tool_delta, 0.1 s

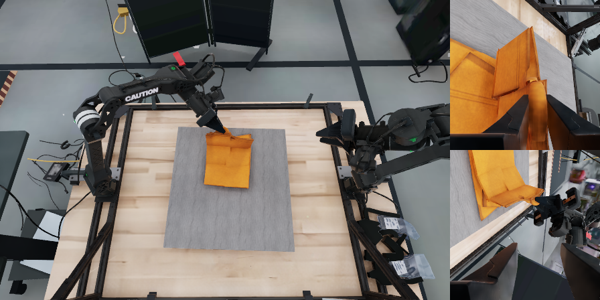R 247 563 295, -80 53 29, -55 -84 2, 33. L -16 712 400, 66 53 -54, 2 -72 -69, 12. Camera 926, -1 91 42, 100 1 0

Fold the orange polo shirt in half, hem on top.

R503499506503500499501 L501468502496501497488
